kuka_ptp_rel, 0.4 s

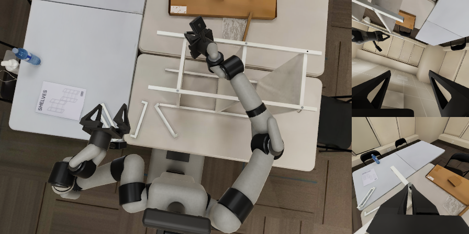R joints -69 24 -45 -83 67 39 -10, 614 56 539, 55 69 -47, 77 -64 -3, 8. L joints 23 68 118 -141 23 -47 -87, 278 250 673, 93 -2 -37, -12 94 -33, 89. Camera 227 38 1309, 8 2 -100, 15 -99 0

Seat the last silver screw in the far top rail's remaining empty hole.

R: PTP_REL {A1 0.06, A2 0.10, A3 -0.02, A4 -0.21, A5 0.05, A6 0.00, A7 0.12}
R: GRIP(1.6)
L: GRIP(89.2)
